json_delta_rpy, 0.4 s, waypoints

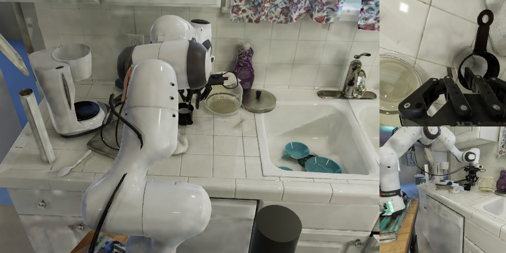R 679 256 251, -6 4 -100, -70 71 7, 29. Camera -381 -305 1095, 69 37 -62, 48 -88 0

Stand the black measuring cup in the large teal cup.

{"arm": {"position": {"x": -2.5, "y": 1.2, "z": -2.2}, "rotation": {"roll": 0.6, "pitch": -0.2, "yaw": -0.6}, "grip": 0.01}}
